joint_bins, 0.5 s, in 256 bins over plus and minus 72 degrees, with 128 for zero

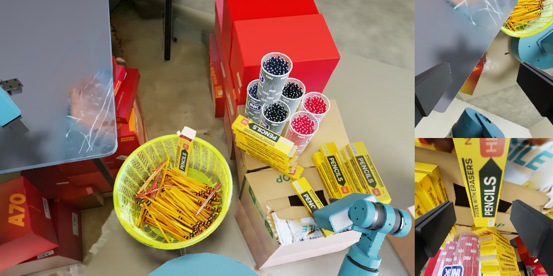R joints 108 -115 96 114 -13 -107 -37, 374 -344 556, 39 19 -90, -46 89 -1, 59. L joints -156 -67 122 -115 -85 142 -35, 419 414 923, 0 2 -100, -69 -72 -1, 72. Camera 61 -13 1507, 49 2 -87, 4 -100 0

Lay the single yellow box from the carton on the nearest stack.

126 131 126 118 132 139 133 205 128 128 128 128 128 128 128 255
